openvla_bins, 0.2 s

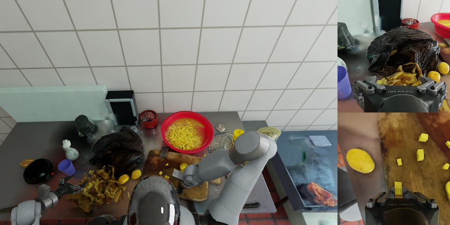R 51 485 1078, -23 59 77, 35 -69 63, 16. L -509 379 1002, 29 -17 94, 94 22 -25, 102. Camera 1173, -1 -68 -74

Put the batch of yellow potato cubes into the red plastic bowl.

127 117 115 128 128 128 36 128 128 128 128 128 128 255
